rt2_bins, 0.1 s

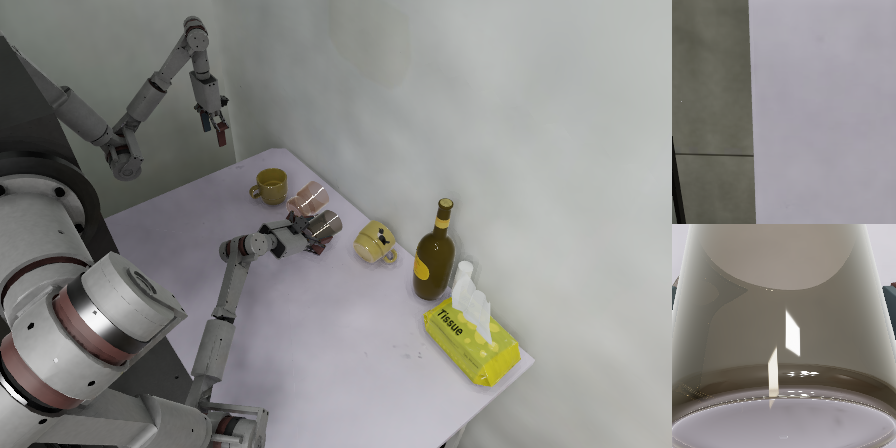R 545 19 37, 85 22 -48, 9 -96 -27, 66. L 470 414 133, 0 3 -100, 2 -100 -3, 78. Camera 43 -710 908, 44 57 -69, 80 -61 0

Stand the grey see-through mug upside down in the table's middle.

0 128 128 131 128 128 128 104 128 128 128 128 128 128 0
